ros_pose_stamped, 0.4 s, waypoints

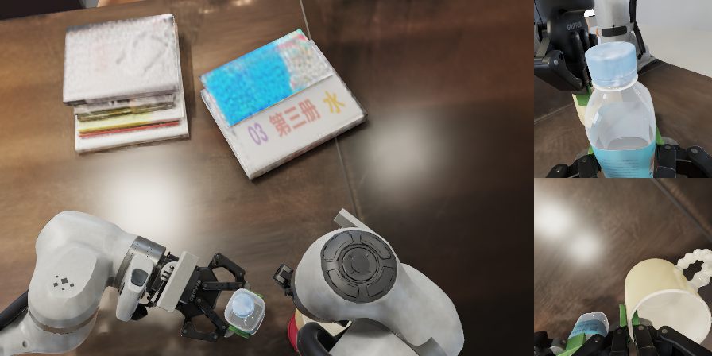R 208 -40 109, 5 5 -100, -66 -75 -8, 6. L 197 52 102, -47 -85 -26, -88 48 0, 57. Camera 115 36 848, 39 -5 -92, -13 -99 0
right_pose: {position: {x: 0.2078, y: -0.0405, z: 0.1088}, orientation: {x: -0.935, y: 0.354, z: -0.016, w: 0.035}}
right_gripper: {position: 0.0062}
left_pose: {position: {x: 0.1967, y: 0.0517, z: 0.1021}, orientation: {x: 0.405, y: -0.683, z: 0.308, w: 0.524}}
left_gripper: {position: 0.0565}

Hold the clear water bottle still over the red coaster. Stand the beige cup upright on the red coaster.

right_pose: {position: {x: 0.2008, y: -0.0348, z: 0.1090}, orientation: {x: -0.913, y: 0.405, z: -0.018, w: 0.034}}
right_gripper: {position: 0.0000}
left_pose: {position: {x: 0.1853, y: 0.0531, z: 0.1001}, orientation: {x: 0.401, y: -0.686, z: 0.306, w: 0.525}}
left_gripper: {position: 0.0167}
